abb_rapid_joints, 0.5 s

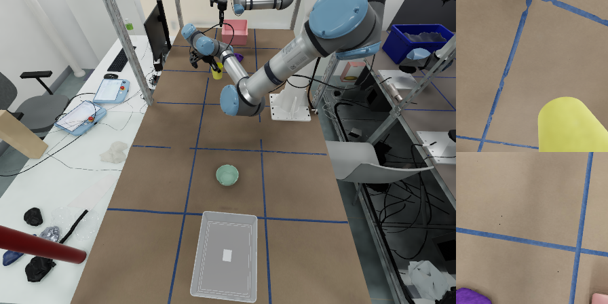R joints 83 -92 102 -83 130 9, 514 -724 235, 12 -2 -99, 14 -99 4, 35. L joints -45 -153 -74 -75 -150 -71, 483 -28 260, -44 -25 -86, 33 -94 11, 7. Camera 375 1119 1004, 3 -58 -82, -100 -4 0
T_ROB_R: MoveAbsJ [82.7,-91.9,101.6,-82.7,130.3,9.1], vmax, fine, tool0;
T_ROB_R: g_MoveTo 34.5;
T_ROB_L: MoveAbsJ [-45.3,-153.3,-74.4,-75.3,-150.3,-70.5], vmax, fine, tool0;
T_ROB_L: g_MoveTo 6.8;

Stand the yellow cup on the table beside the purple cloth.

T_ROB_R: MoveAbsJ [64.3,-79.2,110.1,-86.0,116.0,25.8], vmax, fine, tool0;
T_ROB_R: g_MoveTo 35.3;
T_ROB_L: g_MoveTo 0.0;
